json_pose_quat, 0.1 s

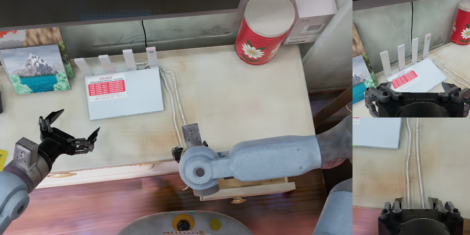R 349 -30 383, 34 5 -94, 17 -99 1, 53. L 401 237 558, 68 -39 -62, -50 -87 0, 103. Camera 122 14 1558, 26 -1 -97, -5 -100 0
{"right": {"position": [0.349, -0.030, 0.383], "rotation": [0.012, -0.981, -0.085, -0.173], "gripper": 0.053}, "left": {"position": [0.401, 0.237, 0.558], "rotation": [0.113, 0.869, -0.231, 0.423], "gripper": 0.103}}

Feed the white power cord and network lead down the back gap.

{"right": {"position": [0.348, -0.030, 0.377], "rotation": [0.013, -0.982, -0.085, -0.168], "gripper": 0.048}, "left": {"rotation": [0.112, 0.869, -0.232, 0.423], "gripper": 0.104}}
